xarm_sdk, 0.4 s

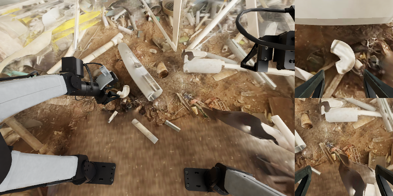R 278 -273 317, 49 1 -87, 0 -100 -2, 98. L 327 179 62, 37 -55 -74, -82 -57 1, 60. Camera 54 2 544, 45 4 -89, 5 -100 -1
right.set_servo_cartesian([277.6, -273.1, 317.4, -179.0, -29.5, -0.5])
right.set_gripper_position(850)
left.set_servo_cartesian([327.3, 178.6, 62.4, 179.5, -42.0, -55.2])
left.set_gripper_position(520)

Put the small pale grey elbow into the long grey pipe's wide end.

left.set_servo_cartesian([327.5, 170.9, 59.7, 179.0, -44.2, -57.0])
left.set_gripper_position(516)
